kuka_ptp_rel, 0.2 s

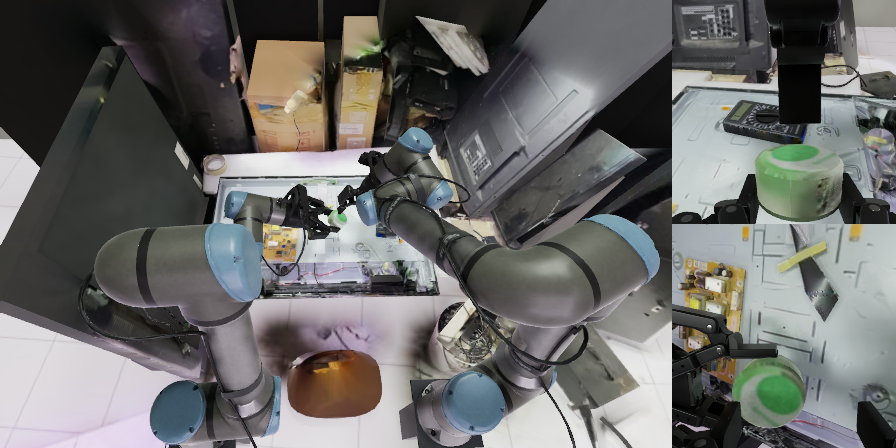R joints -65 -103 -108 -51 118 19, 515 -77 198, -7 47 -88, 11 -87 -47, 76. L joints -87 -111 -125 -25 30 80, 509 -31 163, 12 -87 -47, -99 -13 0, 54. Camera -88 6 1106, 53 -4 -85, -3 -100 2

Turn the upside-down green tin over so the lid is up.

R: PTP_REL {A1 0.46, A2 -0.11, A3 0.10, A4 0.20, A5 -0.07, A6 0.49}
R: GRIP(76.1)
L: GRIP(14.4)
